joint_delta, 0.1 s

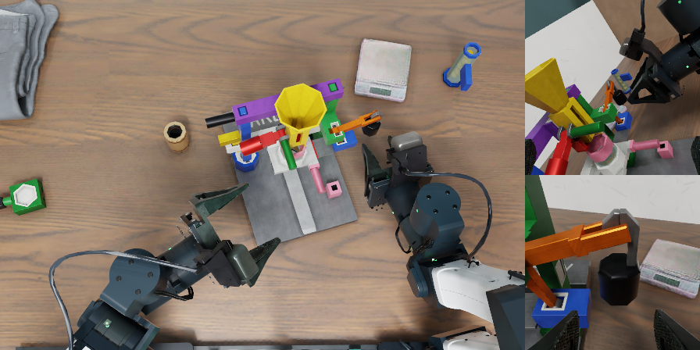R joints 14 85 11 59 -3 -1, 345 -158 131, 93 28 -25, 29 -96 0, 45. L joints -34 33 10 21 23 33, 198 45 241, 56 -82 -4, -71 -46 -53, 90. Camera 22 38 925, 33 0 -95, 0 -100 0

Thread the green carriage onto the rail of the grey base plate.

R499458488478507496501 L500500500500500500501
